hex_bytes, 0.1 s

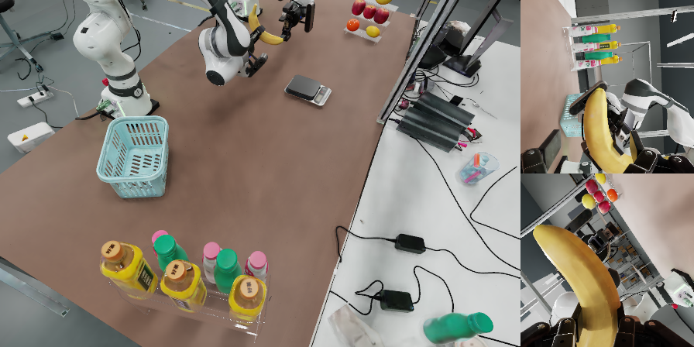R 35 598 1139, 43 -2 90, -49 83 25, 37. L 128 605 1178, -42 0 -91, -8 -100 4, 76. Camera 881, 5 81 58, 100 -7 0

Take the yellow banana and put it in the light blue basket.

7F98277867BF838811FE97F880B7B3800800800001
